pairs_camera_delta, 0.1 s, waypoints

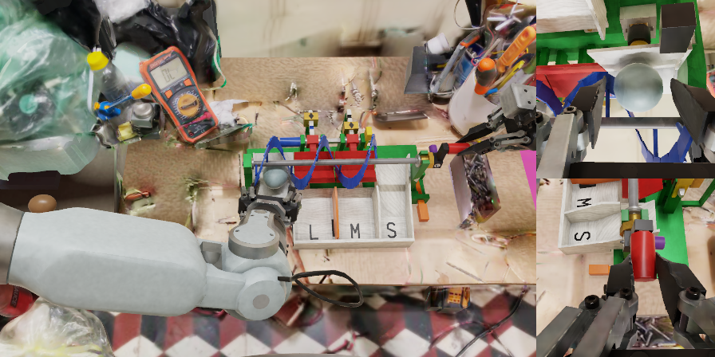R 323 -52 778, -64 34 69, -2 -90 43, 18. L 11 12 819, 11 -36 92, -99 -12 7, 51. Camera 844, -1 -44 -90

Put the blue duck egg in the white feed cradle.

R: position x=+0 y=+4 z=+0 rotation rx=-0.5 ry=+0.0 rz=-0.4 grip=-18 | L: position x=-5 y=+26 z=-26 rotation rx=+0.7 ry=+0.0 rz=+0.0 grip=+1
